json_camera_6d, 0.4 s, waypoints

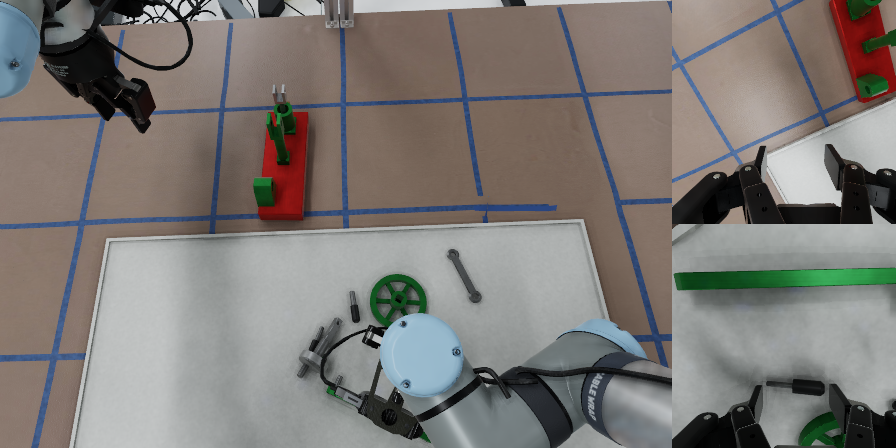R 114 204 749, 11 26 96, -90 -39 21, 64. L -298 -150 685, 3 40 91, 92 35 -19, 57. Camera 792, -4 -41 -91
{"right": {"position": [0.114, 0.204, 0.749], "rotation": [-0.424, 0.885, -0.195, -0.900, -0.386, 0.205], "gripper": 0.064}, "left": {"position": [-0.298, -0.150, 0.685], "rotation": [0.395, -0.845, 0.361, 0.918, 0.350, -0.187], "gripper": 0.057}}

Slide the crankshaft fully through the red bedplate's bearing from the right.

{"right": {"position": [0.112, 0.193, 0.718], "rotation": [-0.433, 0.881, -0.193, -0.896, -0.396, 0.202], "gripper": 0.064}, "left": {"position": [-0.298, -0.151, 0.685], "rotation": [0.393, -0.846, 0.361, 0.919, 0.346, -0.189], "gripper": 0.057}}
